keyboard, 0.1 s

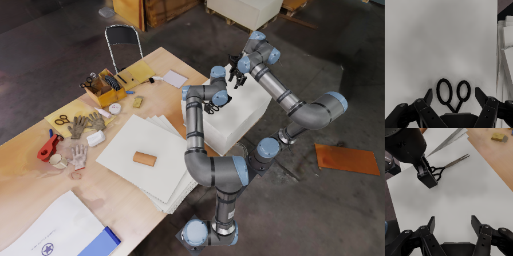R 251 965 907, -31 92 -25, -31 15 94, 76. L 133 1047 775, 1 100 -1, -74 0 -67, 87. Camera 1351, 0 85 52, 100 0 0

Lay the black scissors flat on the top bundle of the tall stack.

R> x1 L> r15
